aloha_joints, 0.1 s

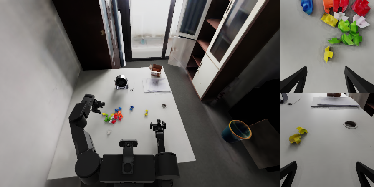R joints 5 5 -1 -106 -5 1 32, 437 -235 61, 93 0 -36, 1 -100 2, 99. L joints 77 -32 -85 31 -17 -79 33, 558 340 87, -1 -35 -94, -100 4 -1, 63. Camera -98 -53 1158, 63 -1 -77, -1 -100 1
[1.338, -0.554, -1.477, 0.549, -0.294, -1.370, 0.569, 0.63, 0.087, 0.095, -0.026, -1.845, -0.080, 0.015, 0.556, 0.99]

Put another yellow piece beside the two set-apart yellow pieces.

[1.341, -0.550, -1.587, 0.526, -0.253, -1.328, 0.618, 0.64, 0.087, 0.095, -0.026, -1.845, -0.080, 0.015, 0.556, 0.99]
